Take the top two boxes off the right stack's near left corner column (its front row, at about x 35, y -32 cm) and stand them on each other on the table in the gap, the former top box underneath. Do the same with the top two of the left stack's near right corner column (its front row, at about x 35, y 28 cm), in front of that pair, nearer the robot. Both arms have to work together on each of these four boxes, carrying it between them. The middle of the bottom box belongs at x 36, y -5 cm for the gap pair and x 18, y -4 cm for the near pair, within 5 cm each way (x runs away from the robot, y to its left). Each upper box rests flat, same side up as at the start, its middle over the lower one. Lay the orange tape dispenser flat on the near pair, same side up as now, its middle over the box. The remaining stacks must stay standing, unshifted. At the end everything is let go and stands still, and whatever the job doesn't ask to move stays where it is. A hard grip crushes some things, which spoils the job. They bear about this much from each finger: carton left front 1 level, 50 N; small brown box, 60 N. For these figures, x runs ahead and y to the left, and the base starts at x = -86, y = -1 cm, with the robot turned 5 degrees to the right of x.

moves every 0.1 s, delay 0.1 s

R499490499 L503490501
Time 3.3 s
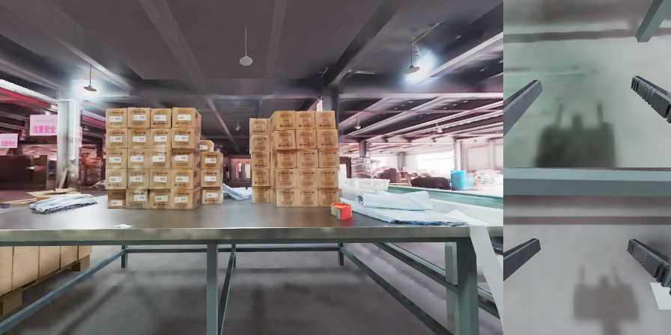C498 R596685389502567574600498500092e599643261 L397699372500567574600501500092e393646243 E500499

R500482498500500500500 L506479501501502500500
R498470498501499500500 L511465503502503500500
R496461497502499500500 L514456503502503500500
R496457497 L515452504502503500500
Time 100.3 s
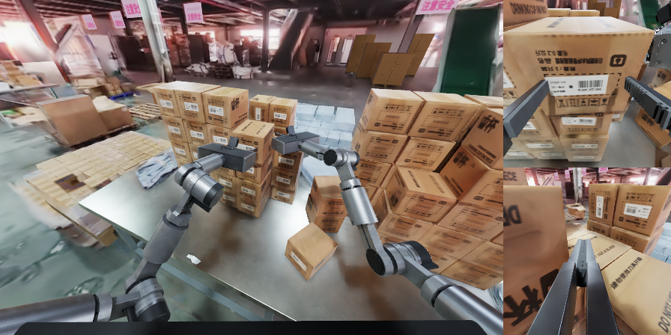C536 R528580427461518590592501540000e581604301 L496579394538528588592500460078e439611288 E500536

R498500503 L501499502e495497505
R498499502e490499498 L501499502e494497506
R496499502e488499498 L501499504
R495500501 L502500504
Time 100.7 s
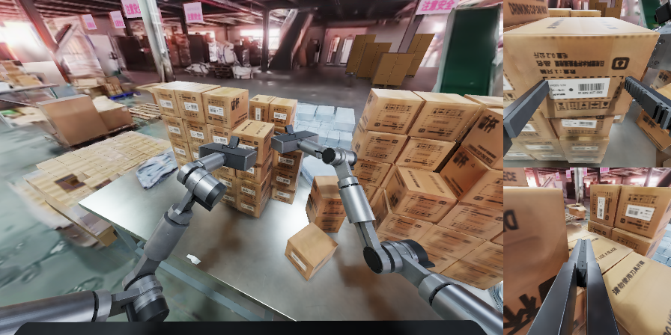C536 R526580428460517590592500540000e579603301 L496579395538527588592500461078e438610290 E500536

R496500501 L502500504
R496500501 L501499504
R498499501 L501499502
R498499500
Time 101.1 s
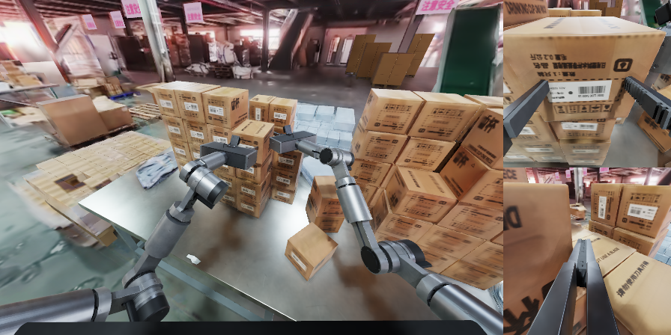C536 R525580429461518590592500540000e577603301 L497579397537528589592500461078e438610290 E500536

R496499498
R496499498e490501496 L501500500e496498504
R496499498e489501496 L502500500e495498504
R494500497
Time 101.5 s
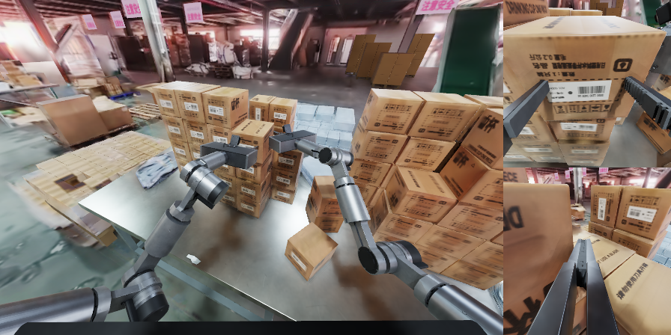C536 R525579429461517591592499540000e575602301 L497579397537527589592499462078e437609291 E500536

R495500497 L501499500
R495500498
R496499498
R497499498
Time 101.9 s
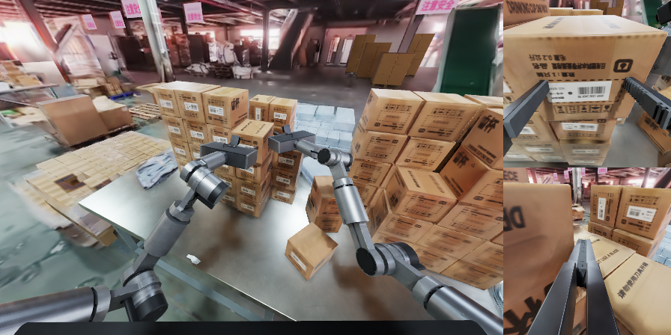C536 R525580429462517591592499539000e574603300 L496579397537528589592499462078e436609291 E500536

R497500499
R497500499
R497499499
R497500499
R498500499
R497499498
R498496496 L504497498
R499494493 L507494496
R501493492 L508493495
